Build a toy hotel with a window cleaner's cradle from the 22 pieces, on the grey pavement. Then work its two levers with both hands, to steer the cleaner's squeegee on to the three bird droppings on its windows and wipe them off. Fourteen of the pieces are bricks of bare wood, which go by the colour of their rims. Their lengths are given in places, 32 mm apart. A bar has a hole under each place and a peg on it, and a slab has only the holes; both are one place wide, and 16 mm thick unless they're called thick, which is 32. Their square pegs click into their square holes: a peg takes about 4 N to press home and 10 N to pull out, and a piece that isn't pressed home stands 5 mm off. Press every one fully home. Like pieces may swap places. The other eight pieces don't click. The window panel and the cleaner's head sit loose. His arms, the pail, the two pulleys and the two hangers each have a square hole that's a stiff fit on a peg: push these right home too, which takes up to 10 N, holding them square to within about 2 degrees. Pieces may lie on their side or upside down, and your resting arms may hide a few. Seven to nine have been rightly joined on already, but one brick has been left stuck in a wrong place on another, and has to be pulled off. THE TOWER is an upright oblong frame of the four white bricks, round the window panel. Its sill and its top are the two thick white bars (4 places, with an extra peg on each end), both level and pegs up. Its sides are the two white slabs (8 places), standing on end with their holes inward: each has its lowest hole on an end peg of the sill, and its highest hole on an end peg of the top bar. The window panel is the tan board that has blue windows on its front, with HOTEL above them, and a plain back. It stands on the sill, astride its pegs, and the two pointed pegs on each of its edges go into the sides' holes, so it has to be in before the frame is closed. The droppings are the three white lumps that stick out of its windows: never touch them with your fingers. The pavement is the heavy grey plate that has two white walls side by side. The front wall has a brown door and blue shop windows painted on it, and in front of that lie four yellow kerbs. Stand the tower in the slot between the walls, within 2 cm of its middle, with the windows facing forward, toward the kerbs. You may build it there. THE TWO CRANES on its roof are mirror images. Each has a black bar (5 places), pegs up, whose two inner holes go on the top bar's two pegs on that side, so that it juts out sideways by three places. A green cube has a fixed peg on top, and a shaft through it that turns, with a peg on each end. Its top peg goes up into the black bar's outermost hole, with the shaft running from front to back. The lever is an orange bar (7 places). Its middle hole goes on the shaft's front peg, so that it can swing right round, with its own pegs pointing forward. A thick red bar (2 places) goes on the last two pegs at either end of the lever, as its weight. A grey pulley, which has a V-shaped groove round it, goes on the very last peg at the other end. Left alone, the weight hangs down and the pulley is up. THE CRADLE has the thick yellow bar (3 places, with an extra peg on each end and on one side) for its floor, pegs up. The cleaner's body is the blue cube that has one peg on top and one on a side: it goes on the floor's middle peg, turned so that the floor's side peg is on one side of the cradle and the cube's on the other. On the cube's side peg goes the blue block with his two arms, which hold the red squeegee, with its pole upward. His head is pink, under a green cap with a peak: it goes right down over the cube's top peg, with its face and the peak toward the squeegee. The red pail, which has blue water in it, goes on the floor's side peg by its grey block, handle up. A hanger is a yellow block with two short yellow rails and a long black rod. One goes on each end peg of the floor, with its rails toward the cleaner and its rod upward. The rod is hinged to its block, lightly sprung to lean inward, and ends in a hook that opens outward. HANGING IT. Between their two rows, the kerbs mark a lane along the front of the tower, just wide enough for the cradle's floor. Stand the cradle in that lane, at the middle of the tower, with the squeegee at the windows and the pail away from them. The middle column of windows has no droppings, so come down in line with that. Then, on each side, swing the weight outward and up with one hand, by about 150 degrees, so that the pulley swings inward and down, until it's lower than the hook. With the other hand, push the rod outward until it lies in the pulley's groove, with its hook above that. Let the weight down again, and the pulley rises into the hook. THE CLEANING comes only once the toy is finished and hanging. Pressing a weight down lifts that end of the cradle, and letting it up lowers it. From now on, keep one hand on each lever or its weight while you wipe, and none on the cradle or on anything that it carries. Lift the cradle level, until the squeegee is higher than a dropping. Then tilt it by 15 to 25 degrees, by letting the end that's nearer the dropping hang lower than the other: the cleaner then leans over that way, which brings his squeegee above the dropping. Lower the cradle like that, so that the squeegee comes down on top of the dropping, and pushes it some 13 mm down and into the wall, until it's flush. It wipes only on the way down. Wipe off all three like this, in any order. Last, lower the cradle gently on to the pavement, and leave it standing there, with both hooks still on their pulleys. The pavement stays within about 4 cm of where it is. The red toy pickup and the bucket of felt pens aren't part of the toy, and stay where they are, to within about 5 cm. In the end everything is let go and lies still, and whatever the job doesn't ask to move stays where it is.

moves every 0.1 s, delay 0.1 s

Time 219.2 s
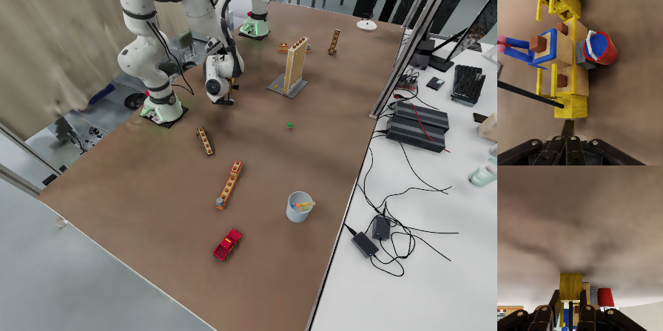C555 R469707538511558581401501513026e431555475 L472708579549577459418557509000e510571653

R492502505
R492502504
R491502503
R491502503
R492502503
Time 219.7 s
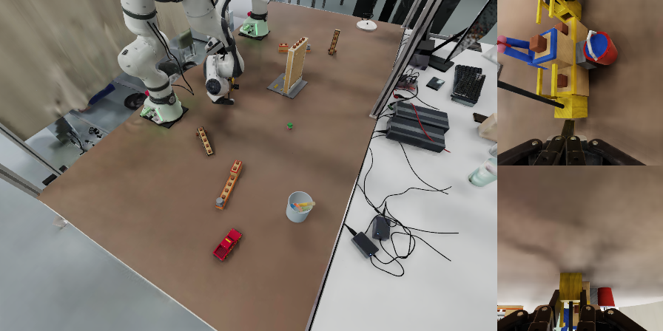C555 R469707539511558581401501513026e431555476 L472708579549577459418557509000e510571653

R492502502
R493502501
R493502500
R494502500
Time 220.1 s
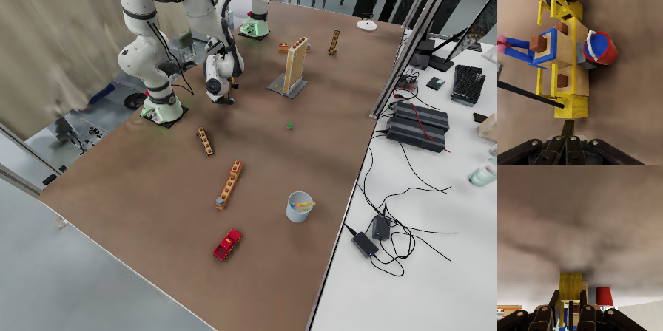C555 R468707540510557581401501512026e431555476 L472708579549577459418557509000e510571653

R494502500
R494502500
R494502500
R494502500
R494502500
R494502499
R494502499
R493501500
R493500500500498501490
R493499501500497501490
R493498501500497502490
R493498500500497501490
R494498499500497501490
R494498499500497501490
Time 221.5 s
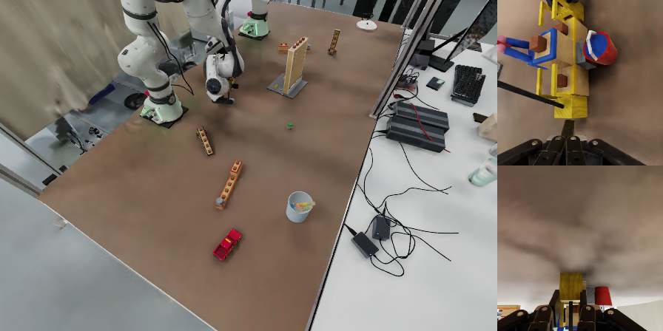C555 R468707540510557581401501512026e431555476 L472708579549577459418557509000e510571653

R494498499500497501490
R494498498500497501490
R495498498
R496498498
R497498498
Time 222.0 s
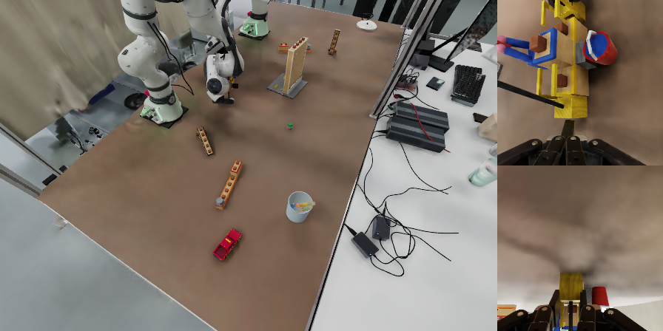C555 R467707540508558581400501509026e431555476 L472708579549577459418557509000e510571653

R497498498
R498498498
R498498498
R499498498
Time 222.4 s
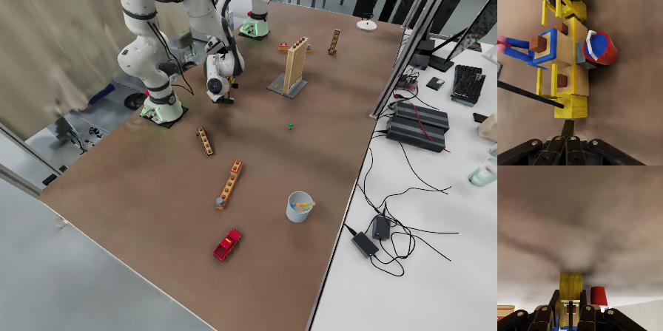C555 R467707540507558581400500508026e431555476 L472708579549577459418557509000e510571653

R499498498
R499498498
R500498498
R500498498
R501498498
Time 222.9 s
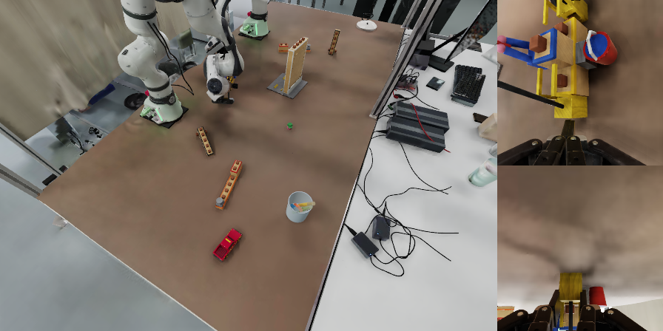C555 R466707540507558581400499508026e431555476 L472708579549577459418557509000e510571653

R501498498
R502498499
R503498500
R503498500
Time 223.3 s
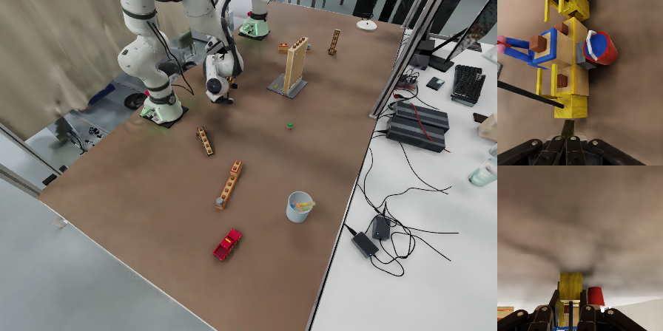C555 R466707540507558581400499509026e430555476 L472708579549577459418557509000e510571653

R504498500
R504498500
R505497501
R506497502
R507496503501501500490
R508496504
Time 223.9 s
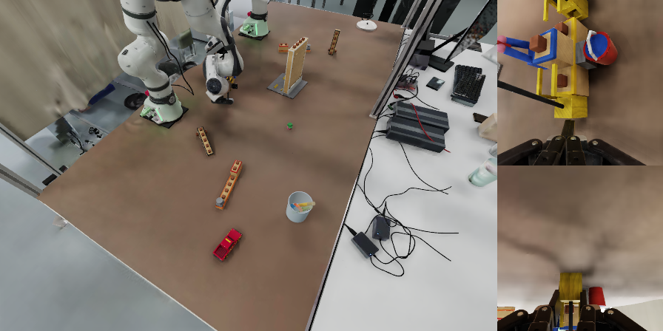C555 R466707539507558581400499509026e430555476 L472708579549577459418557509000e510571653

R507497504
R506497504
R505498504
R505498504
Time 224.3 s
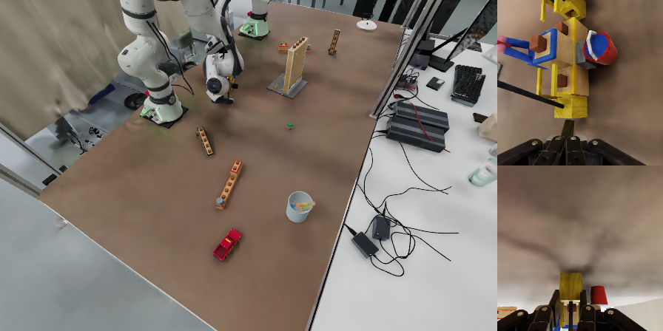C555 R467706539507558581400499510026e430555476 L472708579549577459418557509000e510571653

R505498504
R504498504
R503499503
R501500503
R500501502
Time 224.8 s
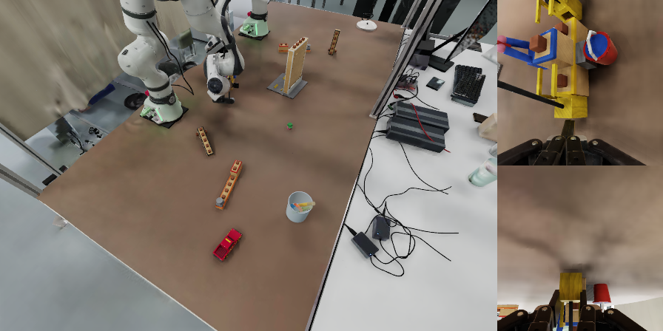C555 R468706540508557582400499510026e430555476 L472708579549577459418557509000e510571653

R499501502
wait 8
R499502499
R499502499
R499503499
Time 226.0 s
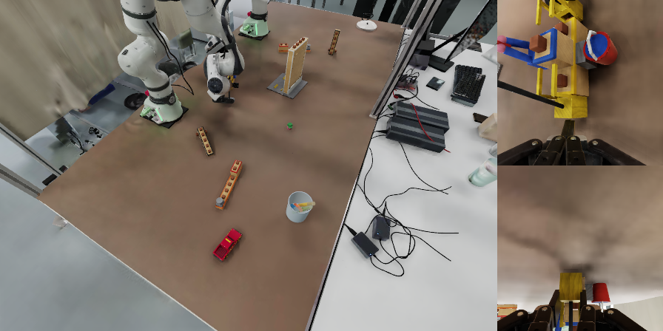C555 R468706540507557582400499510026e430555476 L472708579549577459418557509000e510571653

R499503499
R499504499
R499504498
R500503498
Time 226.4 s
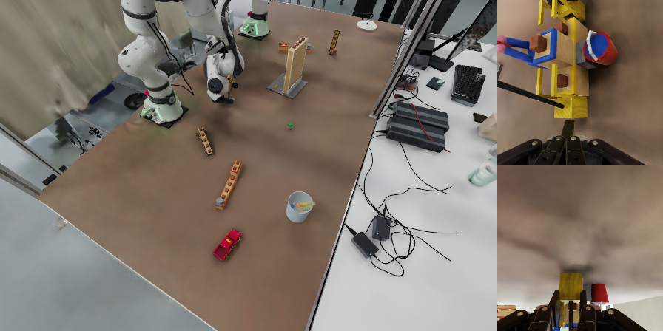C555 R467706541507557582400498510026e431555476 L472708579549577459418557509000e510571653

R501503498
R501503497
R501502497
R502502497
R502502498
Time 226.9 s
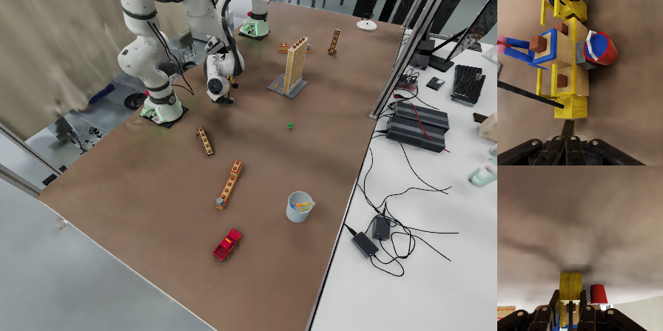C555 R467706541507557582400498510026e431555476 L472708579549577459418557509000e510571653

R502501498
hold
hold
hold
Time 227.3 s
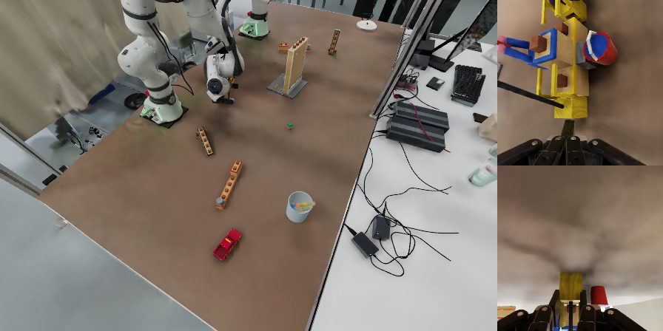C555 R467707540507557582400499509026e431555476 L472708579549577459418557509000e510571653

hold
hold
hold
hold
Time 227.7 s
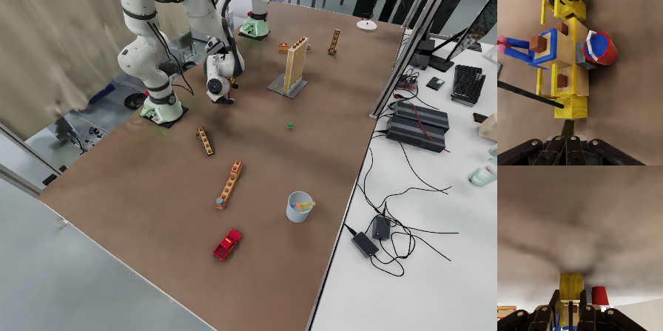C555 R467707540508557582400499510026e431556475 L472708579549577459418557509000e510571653

hold
R500500502
R500500503
R500500504
R500500505
R500500507
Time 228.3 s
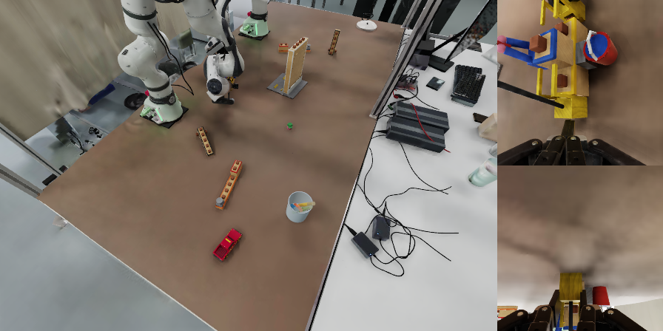C555 R467707540508557582401499510026e431556475 L472708579549577459418557509000e510571653

R500500508
R499500508
R499499509
R499500507
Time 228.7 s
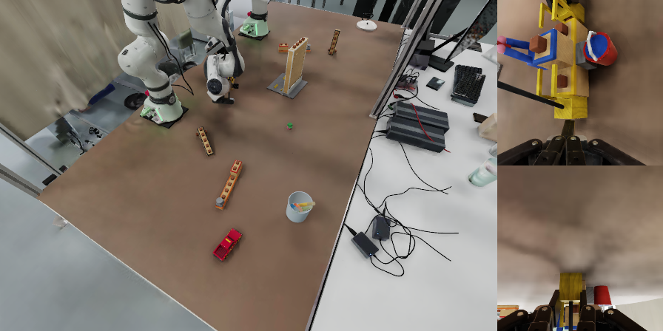C555 R468707541509557582401499511026e432556475 L472708579549577459418557509000e510571653

R498500507
R498500506
R498500506
R498500505
R498500505
R498500505
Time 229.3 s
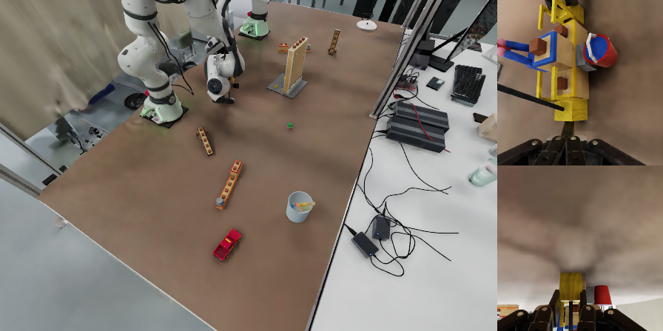C555 R468707541508557582401500511026e432556476 L472708579549577459418557509000e510571653

R498499505
R498499505
R498499505
R498499505
R498499505
R498499505
R497499504
R496499504
R496499503
R495499503
R495499503
R495499503
R495499503
R495499503
R495499503
R495499503
R495499503
R495499502
R495499502
R495499502
R495499502
R495499502
R495499502
R496498501
R498497498
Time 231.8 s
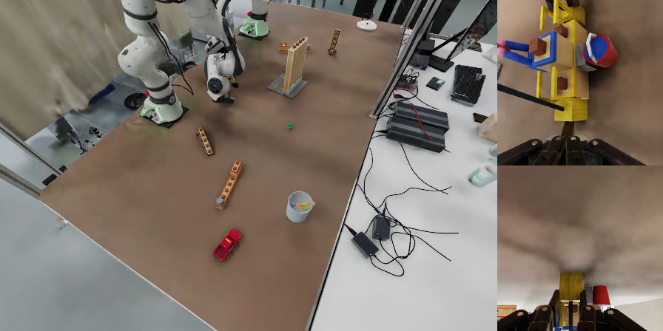C555 R467707542508557582400500510026e432556476 L472708579549577459418557509000e510571653

R499497495
R499496494
R499496494
R499496494
R499496494
R499496494
R499496494
R500496494
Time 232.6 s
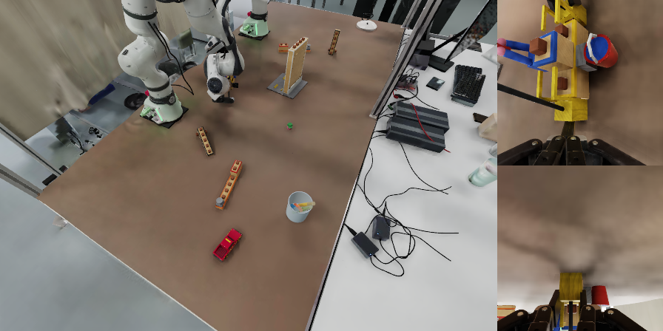C555 R467707542508557581400500510026e431555476 L472708579549577459418557509000e510571653

R501496495
R501497496
R501498497
R501499498
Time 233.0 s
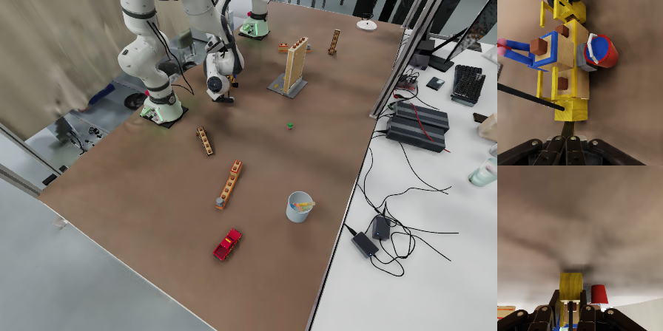C555 R467706541507558581400499509026e430555477 L472708579549577459418557509000e510571653

hold
hold
hold
hold
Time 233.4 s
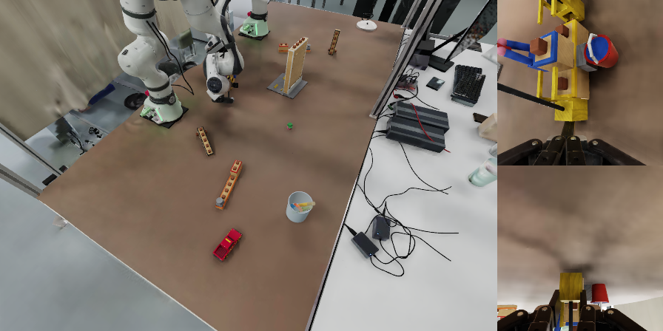C555 R467705540508558581400499510026e430555476 L472708579549577459418557509000e510571653

R500501502
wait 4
R500502502
R500503502
R500504502
R501504502
R502505501
R503505501
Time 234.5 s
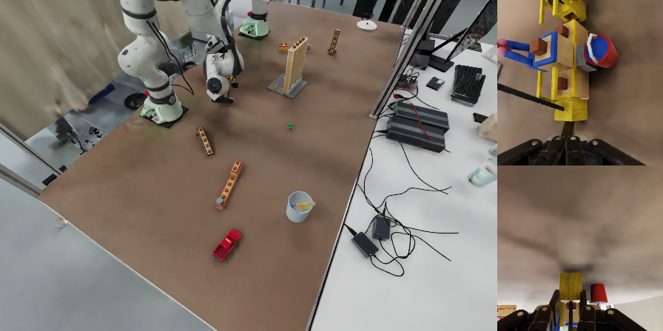C555 R467706541507557582401498510026e430555476 L472708579549577459418557509000e510571653

R503504501
R504504501
R504504500
R504504500
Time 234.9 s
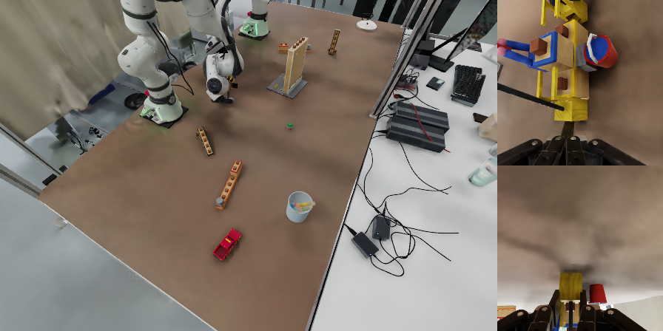C555 R466706541507557582401498510026e431555476 L472708579549577459418557509000e510571653

R504503500
R504503500
R503503499
R501503499
R500503499
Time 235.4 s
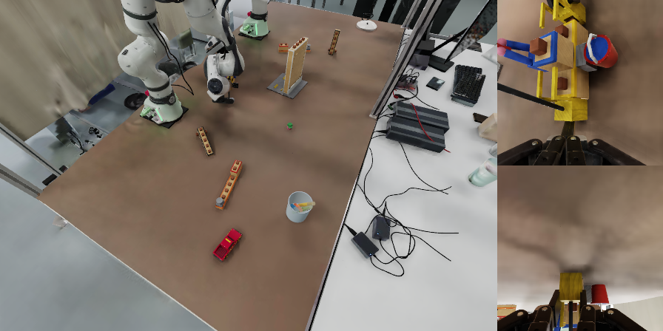C555 R467706541507557582400499509026e431556476 L472708579549577459418557509000e510571653

hold
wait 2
L500500499
L500500498
L500500496
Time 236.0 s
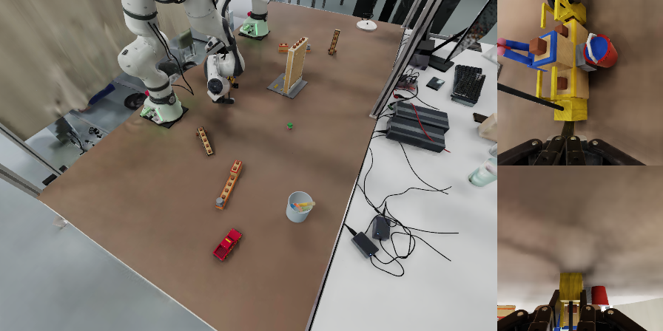C555 R467707541507557582400499509026e432556476 L472708579549577459418557509000e510571653

L500500495
L500500495
L499500493
L499500492
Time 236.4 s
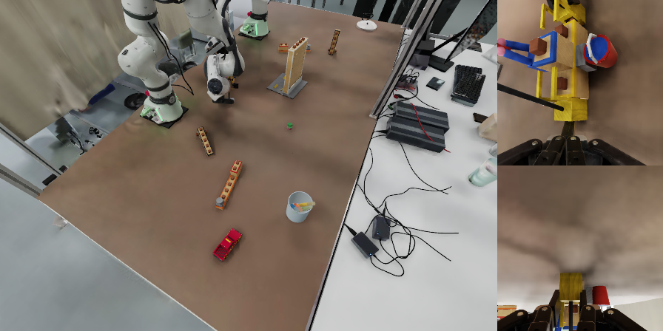C555 R467707541508557582400499510026e432556476 L472708579549577459418557509000e510572652

L499500492
L500500493
L500501494
L500501494
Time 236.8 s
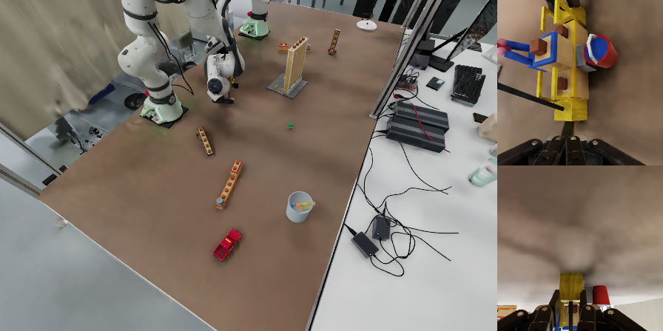C555 R467707541508557582400499510026e432556476 L472708578549577459418557509000e510572652

L500500494
L500500494
L500499494
L500499494
L500499494
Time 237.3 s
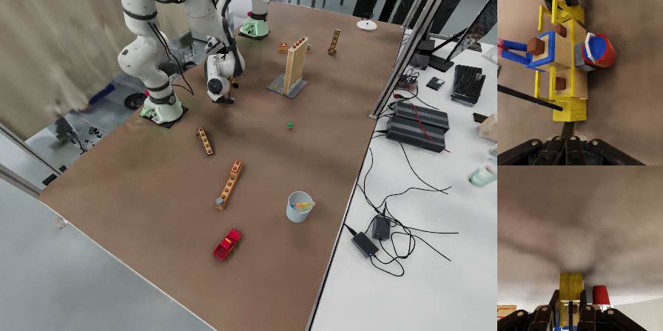C555 R467707541508557582400499510026e432556476 L472709578549577459418557510000e510572652

L500498495
L500498495
L500498495
L500498495
L500498495
R500500501500500499490 L500498493
R500500502 L500497492499501500500
R500499503 L499497491
R500499505501500500490 L499497490
R500498506 L499496489498501500500
R500498507 L499496488
R501497509502499500490 L498496487
R501497510 L498495486497501500500
R501496511 L498495485497501500500
R501496513503499500490 L498494484496501500500
R501496514503499500490 L497494483496502500500
R501495516503499500490 L497494481496502500500
R501495516503499500490 L497494481496502500500
R501495516503499500490 L497494481496502501500
R501495516503499500490 L497494481496502501500
R501495516503499500490 L497494481496502501500
R501495516503499500490 L497494481496502501500
R501495516503499500490 L497494481496502501500
R501495516503499500490 L497494481496502501500
R501495516503499500490 L497494481496502501500
R501495516503499500490 L497494481496502501500
R501495515503499500490 L497494481496502501500
R501495516503499500490 L497494481496502501500
R501495515503499500490 L497494481496502501500
R501495515503499500490 L497494481496502501500
R501495517504499500490 L497493481496502501500
R501494518504499500490 L497493480496502501500
R501494519504498500490 L497493480496502501500
R501494520504498500490 L497492479495502501500
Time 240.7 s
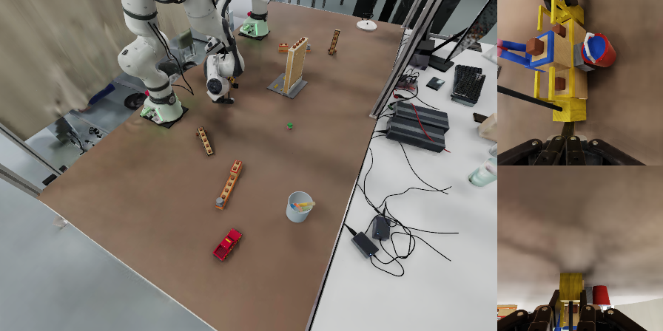C555 R467707541508557582401500510026e432556476 L472709578549577459419557510000e510572652

R501493521505498500490 L496492478495502501500
R501493522505498500490 L496492478495502501500
R501493522505498500490 L496492478495502501500
R501493522505498500490 L496492478495502501500
R501493522505498500490 L496492478495502501500
R501493522505498500490 L496492478495502501500
R501493522505498500490 L496492478495502501500
R501493522505498500490 L496492478495502501500
R501493522505498500490 L496492478495502501500
R501493522505498500490 L496492478495502501500
R501493522505498500490 L496492478495502501500
R501493522505498500490 L496492478495502501500
R501493522505498500490 L496492478495502501500
R501493522505498500490 L496492478495502501500
R501493522505498500490 L496492478495502501500
R500500500500500500490 L500500500500500500500
hold
hold
hold
R500498505
R500497509501499500490
R500496511502499500490
R500495514
R500494517503498501490
R500493520504498501490
R500493521504498501490
R500492522504498501490
R500492523504498501490
R500492523504498501490
R500492523504498501490
R500492523504498501490
R500492523504498501490
R500492523504498501490
R500492523504498501490
R500492523504498501490
R500492523504498501490
R500492523504498501490
R500492523504498501490
R500492523504498501490
R500492523504498501490
R500492523504498501490
R500500500500500500490
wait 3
R500499502 L499499498
R500498503501500500490 L499498497
R500496505 L499498496
R499495507502499500490 L499498495499501500500
R499494508 L499497494
R499493510503499500490 L499497493
R499493510503499500490 L499497493
R499493510503499500490 L499497493
R499493510503499500490 L499497493
R499493510503499500490 L499497493
R499493510503499500490 L499497493
R499493510503499500490 L499497493
R499493510503499500490 L499497493
R499493510503499500490 L499497493
R499493510503499500490 L499497493
R499493510503499500490 L499497493
R499493510503499500490 L499497493
R499493510503499500490 L499497493
R499493510503499500490 L499497493
R499492510503499500490 L499495493
R499491509503499500490 L499494492
R499490509503499500490 L499493492
R499489509 L499491492
R499489509 L498490491
R499488509 L498489491
R499487509 L498487491
R499486509 L498486490
R499486509 L499486491
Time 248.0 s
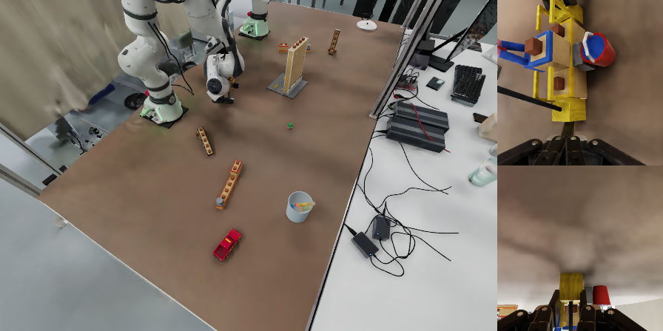C555 R468707541508557582401500510026e432556476 L472709578549577459419558510000e510572652

R499487509 L500489495
R499486510 L500492499
R499486510 L500492499
R499486510 L500492499
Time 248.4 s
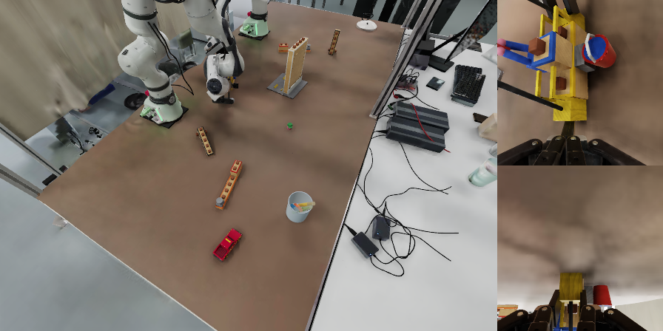C555 R468707541509557582401500510026e431556476 L472708576549577458419558510000e510572652

R499487510 L500492499
R498488510 L500492499
R498489509 L500492499
R498491510503499501490 L500493500
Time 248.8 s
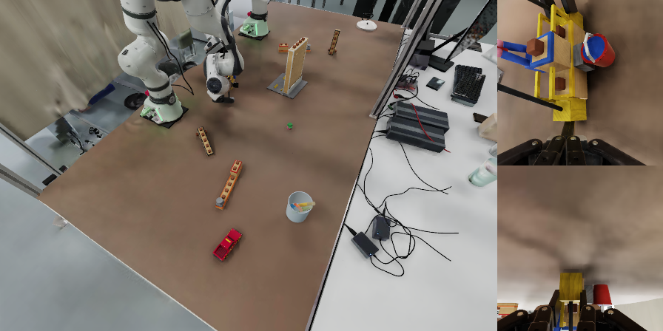C555 R468706541509557582401501510026e430555476 L472707576549576458419558510000e510572652

R498491510503500501490 L500493500
R498492510503500502490 L500494500
R499492510503500502490 L500494500
R499493510503500502490 L500494500
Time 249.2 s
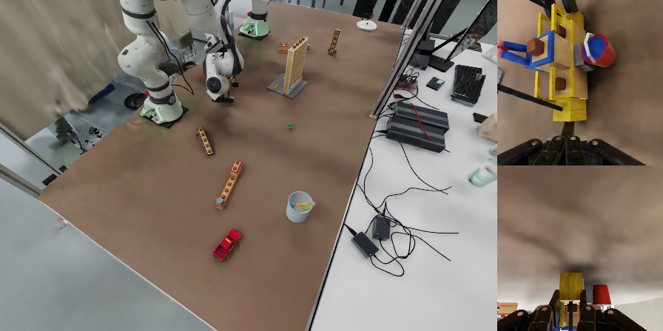C555 R468705541509557582401501510026e429554477 L472707576549576458419558510000e510572652

R499493510503500501490 L500494500
R499493510503500501490 L500494500
R499493510503500501490 L500494500
R499493510503500501490 L500494500
R499493510503500501490 L500494500
R499493510503500501490 L500494500
R499493510503500501490 L500494500
R499493510503500501490 L500494500
R500495505502500501490 L499490512
R500497500500500500490 L498486523
R500497500 L509479531499494500500
R500498499 L520473537498488501500
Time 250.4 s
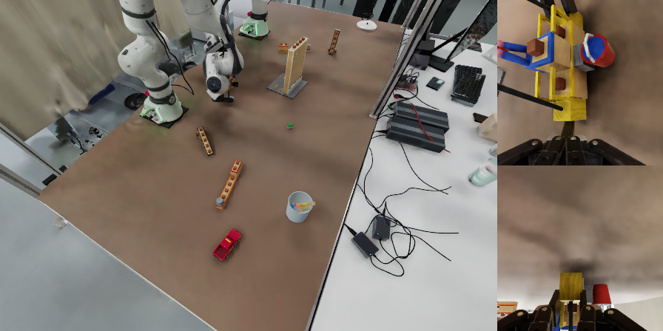C555 R467705542508557582400501509026e429554477 L471705577549576458419558510000e510570654

R501499497 L523478534498488500500
R501500495 L535479533497484500500
R501500495 L542480532497481500500
R501500494 L540484531497481500500
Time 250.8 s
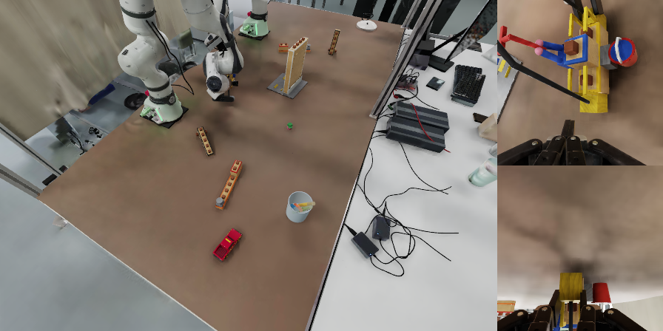C555 R467704542508557582400502509026e429554477 L477697581553576462418557499000e510564660

R501500495 L543482531497479500500
R501500495 L545481532496478499500
R500500495 L539483531496480499500
R502490496 L543480532496478499540
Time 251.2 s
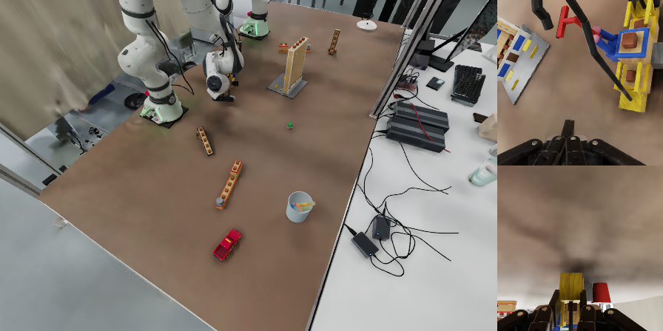C555 R468704542509557582400501509026e428553478 L487691583558575469419556482000e512560665

R505479497499502500490 L548478534495475499540
R517478499500504500490 L551476534495474499540
R527479501500506500490 L552475534494474498536
R527485503500506500490 L543481532495478498527
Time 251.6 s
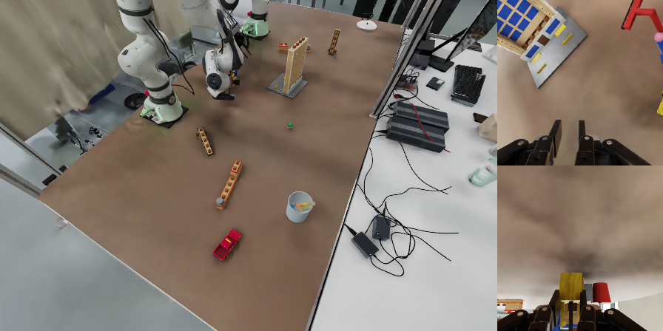C555 R471700541511558581401501513026e424551479 L498685586563574478424554465028e513556670

R532490505501507500490 L541482533495479498517
R537493506501507500490 L542484534495478498507
R534497506500506500490 L538487532496480498500
R538499506500507501490 L542488532496479497500
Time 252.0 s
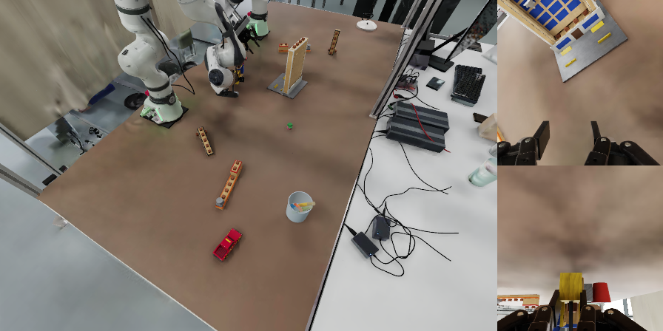C555 R481695541518557580402502521026e421550481 L510677589567573487433551447050e514552677

R540500507499508501490 L545490533496477497500
R535502508499507502490 L539494531496479497500
R537504509500507502490 L542496532496479497500
R539504510500508502490 L545498533496477497500
